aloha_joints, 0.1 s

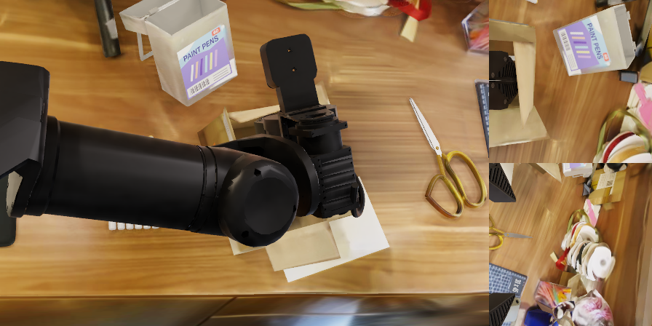R joints 12 -34 -55 -145 7 81 84, 374 -461 270, 76 27 -59, 35 -93 3, 108. L joints -89 20 -106 -111 143 -23 76, 475 -67 122, 48 -7 -88, 16 -97 16, 0. Camera 146 193 863, 34 -26 -90, -10 -96 25
[-1.556, 0.344, -1.844, -1.944, 2.493, -0.406, 1.318, 0.00, 0.213, -0.595, -0.953, -2.524, 0.114, 1.422, 1.464, 1.00]

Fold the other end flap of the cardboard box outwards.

[-1.574, 0.390, -1.840, -1.886, 2.526, -0.356, 1.197, 0.00, 0.213, -0.595, -0.953, -2.524, 0.114, 1.422, 1.464, 1.00]
